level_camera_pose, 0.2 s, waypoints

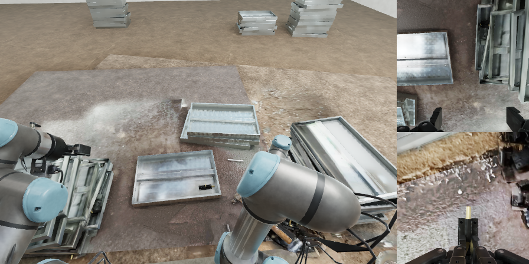R 359 934 542, 0 100 0, -25 0 -97, 10. L -439 551 420, -2 87 49, -100 1 -7, 88. Camera 1001, 0 72 69, 100 0 0
R590734385500600500475500403010 L390638355498587549400501493088

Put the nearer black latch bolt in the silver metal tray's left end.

R590732385500600500476500403000
